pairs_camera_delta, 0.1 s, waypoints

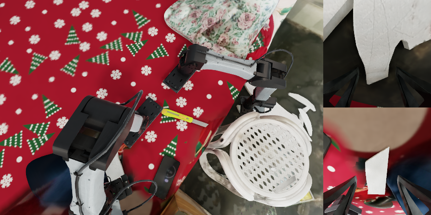R -173 298 657, -1 20 98, -92 38 -9, 90. L 516 9 1120, 10 28 96, -18 95 -26, 80. Camera 1110, 0 -24 -97

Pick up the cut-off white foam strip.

R: position x=+0 y=+1 z=+10 rotation rx=+0.1 ry=-0.1 rz=-0.2 | L: position x=+7 y=-1 z=-8 rotation rx=+0.0 ry=-0.1 rz=-0.3 grip=-1
